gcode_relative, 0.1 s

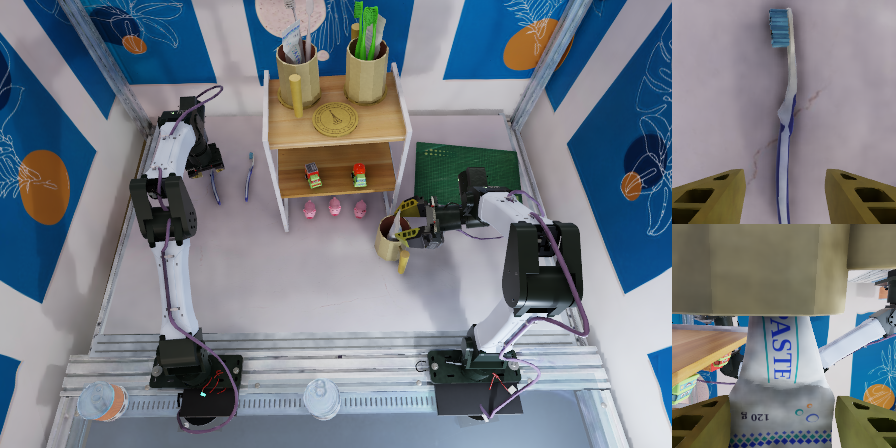R 295 -158 156, 6 95 -30, -100 6 -2, 51. L 534 353 59, 19 7 -98, 34 -94 0, 39. Camera -164 -7 960, 50 0 -87, -2 -100 -1

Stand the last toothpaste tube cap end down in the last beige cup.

T1 G91 G1 X-0.5 Y0.0 Z-3.0 A0.0 B0.3 C0.0 S40.0
T2 G91 G1 X0.0 Y0.0 Z0.0 A0.0 B0.0 C0.0 S38.8
